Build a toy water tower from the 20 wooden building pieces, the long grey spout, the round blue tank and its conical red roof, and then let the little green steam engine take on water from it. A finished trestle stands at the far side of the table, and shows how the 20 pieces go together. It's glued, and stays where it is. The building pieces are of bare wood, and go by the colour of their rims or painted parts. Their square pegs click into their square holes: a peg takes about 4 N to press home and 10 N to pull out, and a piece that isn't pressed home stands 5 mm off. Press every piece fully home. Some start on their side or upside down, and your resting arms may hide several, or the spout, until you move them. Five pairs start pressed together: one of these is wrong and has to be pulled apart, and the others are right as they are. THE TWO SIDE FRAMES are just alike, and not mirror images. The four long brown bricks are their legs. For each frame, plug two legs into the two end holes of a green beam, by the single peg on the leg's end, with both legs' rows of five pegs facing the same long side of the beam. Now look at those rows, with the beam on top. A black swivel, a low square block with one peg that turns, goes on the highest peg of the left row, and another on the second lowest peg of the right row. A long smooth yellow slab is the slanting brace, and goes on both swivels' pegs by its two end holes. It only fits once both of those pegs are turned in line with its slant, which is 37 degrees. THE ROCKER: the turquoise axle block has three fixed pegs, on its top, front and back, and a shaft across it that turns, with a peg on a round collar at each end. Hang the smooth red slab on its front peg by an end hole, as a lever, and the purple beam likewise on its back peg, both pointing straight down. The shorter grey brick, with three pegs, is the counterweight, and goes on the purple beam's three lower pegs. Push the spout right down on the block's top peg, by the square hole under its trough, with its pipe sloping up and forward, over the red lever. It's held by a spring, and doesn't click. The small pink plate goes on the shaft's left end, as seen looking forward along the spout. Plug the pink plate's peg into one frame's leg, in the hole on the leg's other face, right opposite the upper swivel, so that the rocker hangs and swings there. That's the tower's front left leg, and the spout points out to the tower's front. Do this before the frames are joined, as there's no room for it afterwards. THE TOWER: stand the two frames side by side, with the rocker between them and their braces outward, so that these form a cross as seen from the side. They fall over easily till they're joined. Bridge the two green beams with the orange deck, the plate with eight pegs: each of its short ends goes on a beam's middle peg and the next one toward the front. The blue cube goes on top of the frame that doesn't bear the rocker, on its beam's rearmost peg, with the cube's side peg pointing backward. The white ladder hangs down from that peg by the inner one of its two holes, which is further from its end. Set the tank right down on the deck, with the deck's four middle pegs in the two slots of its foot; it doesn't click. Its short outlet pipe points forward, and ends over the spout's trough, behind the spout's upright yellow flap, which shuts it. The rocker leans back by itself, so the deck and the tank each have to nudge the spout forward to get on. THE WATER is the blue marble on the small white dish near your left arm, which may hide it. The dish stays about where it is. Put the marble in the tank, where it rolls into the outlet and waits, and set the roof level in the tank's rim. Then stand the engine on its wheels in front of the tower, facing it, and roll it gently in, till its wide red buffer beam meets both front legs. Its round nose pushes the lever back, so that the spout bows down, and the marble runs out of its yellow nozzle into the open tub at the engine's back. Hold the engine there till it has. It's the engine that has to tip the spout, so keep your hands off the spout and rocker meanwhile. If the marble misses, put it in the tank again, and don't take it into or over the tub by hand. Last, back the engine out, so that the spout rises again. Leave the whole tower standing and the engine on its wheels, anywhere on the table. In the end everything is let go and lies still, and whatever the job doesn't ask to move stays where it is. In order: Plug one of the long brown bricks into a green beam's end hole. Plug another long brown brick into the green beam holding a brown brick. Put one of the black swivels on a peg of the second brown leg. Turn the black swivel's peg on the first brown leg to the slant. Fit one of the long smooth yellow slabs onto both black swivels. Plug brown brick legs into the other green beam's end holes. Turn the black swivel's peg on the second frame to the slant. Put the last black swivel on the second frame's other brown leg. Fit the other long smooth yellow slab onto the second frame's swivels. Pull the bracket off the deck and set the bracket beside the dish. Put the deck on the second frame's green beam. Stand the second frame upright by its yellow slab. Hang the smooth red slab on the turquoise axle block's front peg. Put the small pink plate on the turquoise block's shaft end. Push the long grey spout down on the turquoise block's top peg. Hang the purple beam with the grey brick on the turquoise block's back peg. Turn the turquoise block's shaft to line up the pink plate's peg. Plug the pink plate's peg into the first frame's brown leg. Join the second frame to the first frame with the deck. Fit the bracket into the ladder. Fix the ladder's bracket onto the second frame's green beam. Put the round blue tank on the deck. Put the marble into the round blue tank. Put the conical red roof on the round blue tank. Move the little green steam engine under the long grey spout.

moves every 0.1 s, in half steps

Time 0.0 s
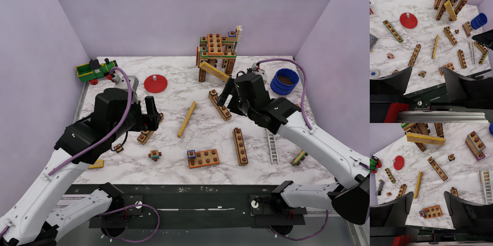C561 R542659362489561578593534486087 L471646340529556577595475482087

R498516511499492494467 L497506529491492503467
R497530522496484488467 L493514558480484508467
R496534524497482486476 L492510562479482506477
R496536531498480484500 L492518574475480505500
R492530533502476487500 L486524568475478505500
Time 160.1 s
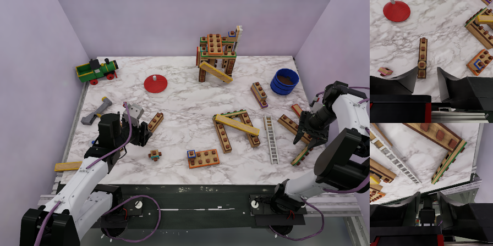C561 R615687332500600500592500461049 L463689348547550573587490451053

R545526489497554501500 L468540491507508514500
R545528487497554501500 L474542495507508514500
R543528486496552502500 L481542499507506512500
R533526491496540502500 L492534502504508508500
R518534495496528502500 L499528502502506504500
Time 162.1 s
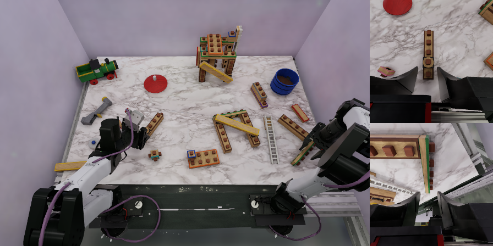C561 R624698327499600500567500426049 L458700350544551574586499449053

L501500498
hold
hold
hold
hold
R499518497 L507510512
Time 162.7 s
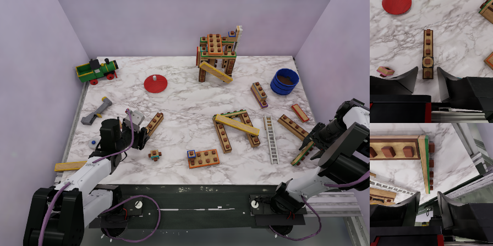C561 R624698327499600500567500425049 L458700350544551574586499449053

R498534496499498497500 L514520519
R498534496 L514520519
R500534500 L512518522
R503530507 L509506526507496497500
R503532507 L510508528507496497500
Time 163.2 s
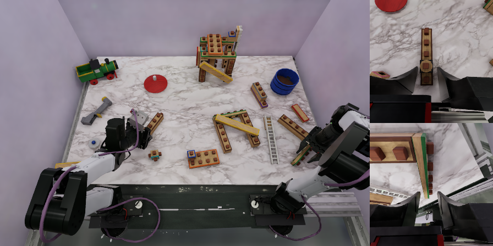C561 R624704325500600499567499425049 L461705352545553572585500447053

R501526503 L510506521504496498500
R499522504 L508502520505496496500
R499520504 L507500519505496496500
R498520503 L506504521503496495500
R496522502 L507506519
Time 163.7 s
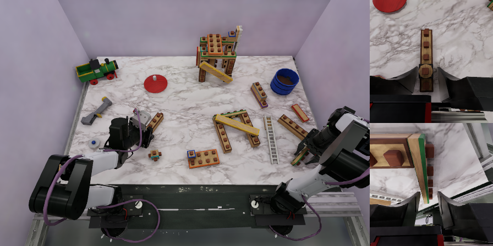C561 R624708325500600499567499425049 L462708355544552573585501448053

R496522502 L508506520501496496500
R498516503 L509498518503498495500
R499510504 L508492517503498495500
R499504504 L504492512
R499502502 L502494511
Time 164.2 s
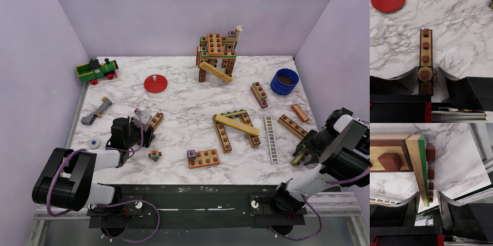C561 R624710325500600500567499426049 L462709356544552573585501448053

R497502501 L502492511
L503492509
L503494509
L503492509
L502494508
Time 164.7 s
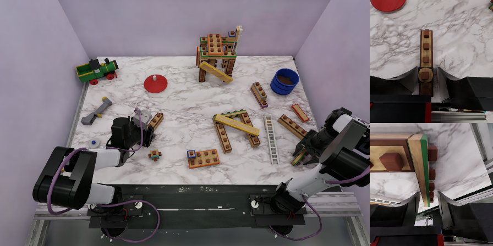C561 R623710325501600499567499426049 L463709356544552573586500448053

L501494506
L501496503
hold
R500500500500500500460 L500498500500500500460
R500500500500500500460 L500498500500500500460
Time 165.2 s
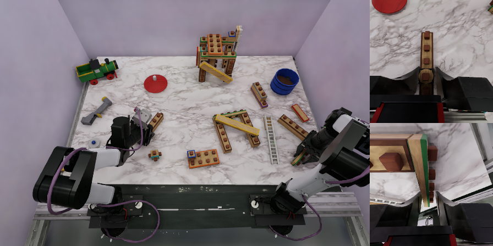C561 R623710325501600499567499426032 L463708357544551574586500449036

R500500500500500500462 L500498500500500500460
R500500500500500500474 L500500500500500500470
R500500500500500500474 L500500500500500500470
R500500500500500500474 L500498500500500500470
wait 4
R500478500 L502480501
R501454498 L501462503
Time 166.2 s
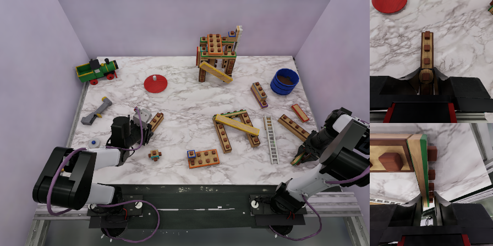C561 R623710325501600499567499426027 L463707357544551574586500449031

R496438524507492497490 L511440509504506508490
R493424550514486493490 L521432516507514514490
R486424582526478491490 L529450514506518521490
R482428599531474489490 L528474512504520527490
R482440592532478492490 L521496504501518527490
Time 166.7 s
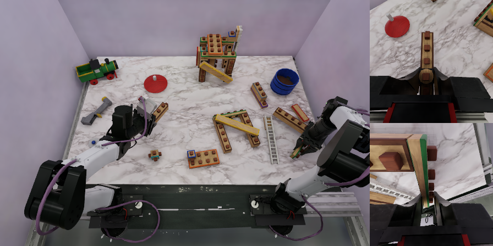C561 R620703333503600503575500434027 L469693362548548573581508442031

R477446593533478493490 L520500506503518528490
R471446598535478494490 L521498512506518528490
R472444607538476494490 L522496514507518526490
R467440618542476494490 L525494517509520526490
R465440618544476495490 L525492517509520526490
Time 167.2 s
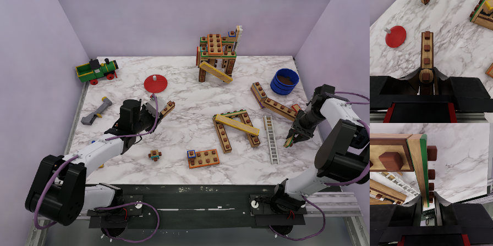C561 R613700345504599513585504447027 L474691364549552570572520434031

R461442613543476497490 L528492516511520527490
R452440612543476500490 L531490515511520527490
R447440612545476501490 L531490515511520527490
R445440612545476501490 L531490515511520527490
R437440609545474504490 L529490514512520525490
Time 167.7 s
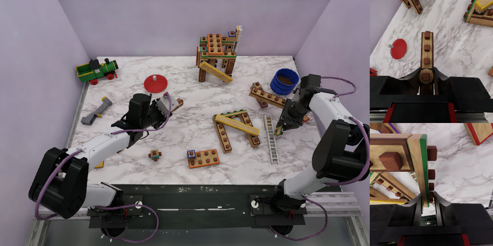C561 R603696358501596527592510463027 L481687367552553567560533427031

R434438610545474504490 L530490513512520525490
R430438609544474505490 L531490511512520525490
R425438606545474508490 L533488512512520525490
R420440606545474508490 L536488512512520525490
R416442601544474510490 L534490510512520525490
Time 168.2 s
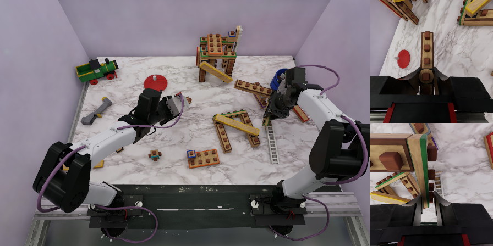C561 R590693368494592539597515480027 L489682369554554564546545424031

R440446587539482509490 L522498507510514521490
R435442584538482511490 L522498507510514521490
R429440585540480512490 L524496507510514521490
R413438588543476512490 L533490508512518522490
R425440580540480512490 L526492508511514517490
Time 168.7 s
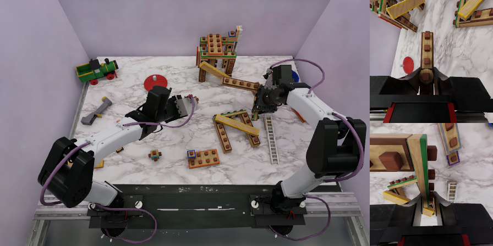C561 R577693375486587546598519495027 L495680369555556562534553423031

R423436576539480514490 L526492505512514518490
R421432575541480515490 L527494503511514519490
R406430577542476516490 L536492504512518522490
R420432569538478515490 L528494504511514517490
R415428566539478517490 L527494506512514518490
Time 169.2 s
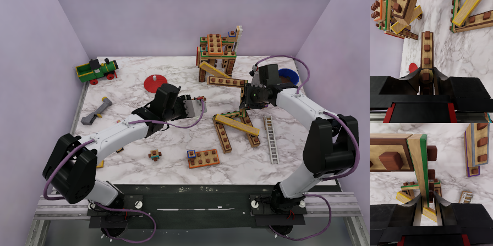C561 R565692379477583551597522508027 L502676370556556561523560423031

R414424565540480519490 L529494503511514519490
R406420565543478519490 L537490503513518521490
R412424559538480518490 L531492504512514518490
R423426554534482518490 L526498505511512517490
R435426551532488517490 L520504506507508514490
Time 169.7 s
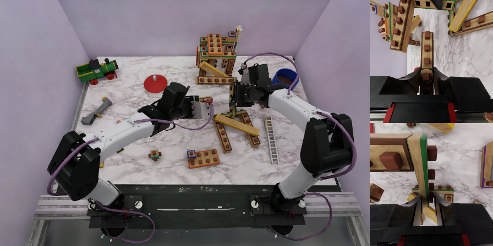C561 R553690381469578555595525520027 L508674369557557559512566426031

R436424549532488517490 L524506507506508513490
R439422546532490517490 L523504506507508512490
R446424546531490515490 L518504505506506509490
R453424546529492517490 L516504506506506509490
R457424546529494514490 L513504506506504509490
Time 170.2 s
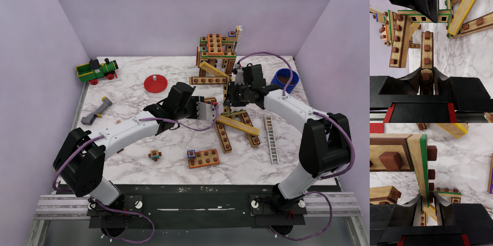C561 R547689381465575556593526525027 L512674370557557558507568427031

R457424546528494516490 L514504507504504508490
R456424545528494516490 L513504506504504508490
R456426545529494514490 L513504506504504508490
R463428545527494513490 L508504506504504508490
R469430547527496513490 L505506503503504507490
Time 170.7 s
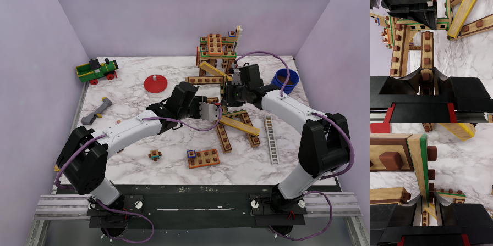C561 R543688381463574556593526527027 L514673370557558558504569428031

R475432548527498513490 L502506504504502505490
R476432547526498512490 L502508504
R477432545524498514490 L501506506
R477434545524498514490 L502506504
R481438540523498513490 L502506504
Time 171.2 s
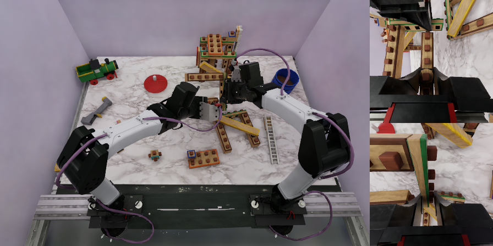C561 R542684384461570559592527528027 L514674370557558558503569428031

R484454528518498509490 L503504502
R490472515510498507490
R497486505505498503490
R497492501 L501496503
R500494500
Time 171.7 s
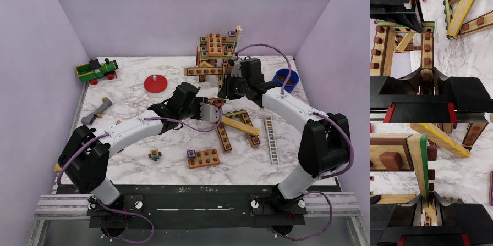C561 R540680387458565563591529531027 L514674370556558558502570428031

R503494499
R503496499
R503496499
R503496499
R503496499
R503496499
R503498499
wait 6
R499492497503500499490
R498486496
